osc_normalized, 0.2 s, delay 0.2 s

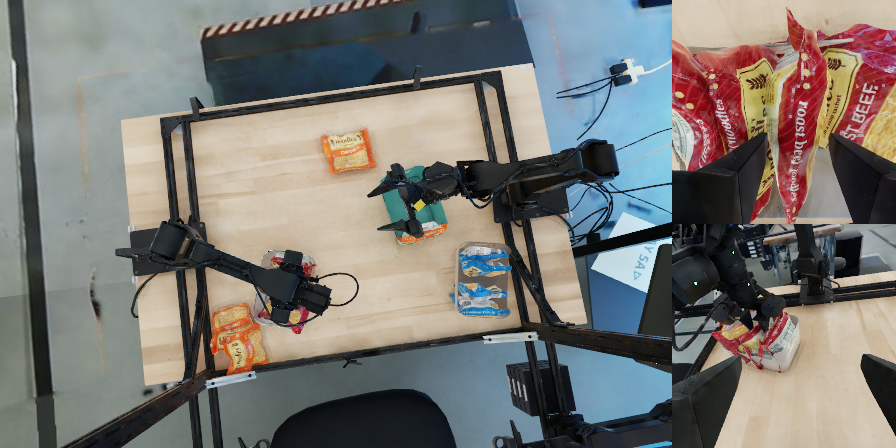R -18 -54 252, -16 91 -37, 98 10 -18, 79. L -152 191 94, 3 4 -100, -94 35 -1, 40. Camera -209 74 1448, 15 -2 -99, -15 -99 0

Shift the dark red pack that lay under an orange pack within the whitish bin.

[0.000, 0.000, 0.000, 0.000, 0.000, 0.000, -1.00, -0.004, 0.001, -0.019, 0.000, 0.000, 0.000, 0.01]
